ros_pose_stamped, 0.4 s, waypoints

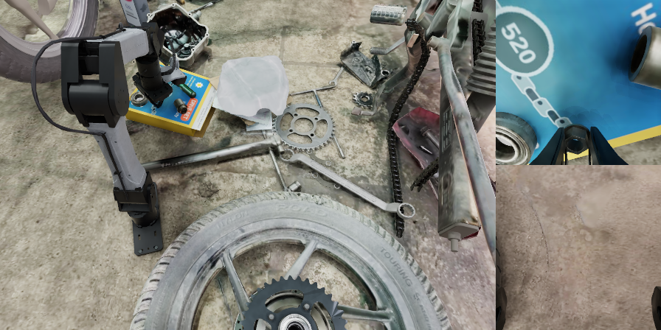R 273 -449 309, 49 -2 -87, -2 -100 1, 98. L 74 734 78, -10 16 -98, 50 -85 -19, 18. Camera 184 6 779, 12 53 -84, 97 -24 -1
right_pose: {position: {x: 0.2732, y: -0.4494, z: 0.3085}, orientation: {x: 0.967, y: -0.011, z: 0.256, w: 0.007}}
right_gripper: {position: 0.0981}
left_pose: {position: {x: 0.0739, y: 0.7344, z: 0.0777}, orientation: {x: -0.961, y: -0.260, z: 0.027, w: 0.091}}
left_gripper: {position: 0.0179}

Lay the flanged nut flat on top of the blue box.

right_pose: {position: {x: 0.2733, y: -0.4494, z: 0.3088}, orientation: {x: 0.966, y: -0.011, z: 0.256, w: 0.007}}
right_gripper: {position: 0.0982}
left_pose: {position: {x: 0.0709, y: 0.7373, z: 0.0646}, orientation: {x: -0.961, y: -0.260, z: 0.028, w: 0.086}}
left_gripper: {position: 0.0000}
